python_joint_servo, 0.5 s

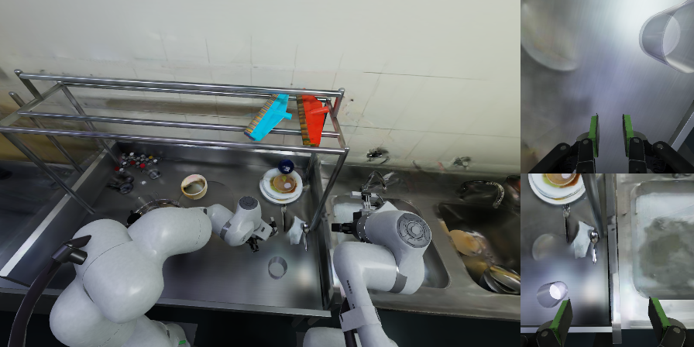R joints -2 -63 -7 -160 -3 125 -6, 348 -351 398, 48 1 -88, 1 -100 0, 87. L joints -26 6 -11 -139 -2 145 35, 384 -1 117, -2 -4 -100, -94 -35 3, 30. Camera -40 -49 1096, 67 3 -74, 6 -100 2
right.servo_j([-0.043, -1.103, -0.117, -2.800, -0.049, 2.185, -0.097])
right.gripper.move(0.087)
left.servo_j([-0.459, 0.098, -0.194, -2.431, -0.036, 2.525, 0.603])
left.gripper.move(0.030)

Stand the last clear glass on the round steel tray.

right.gripper.move(0.088)
left.servo_j([-0.556, 0.182, -0.227, -2.341, 0.088, 2.537, 0.375])
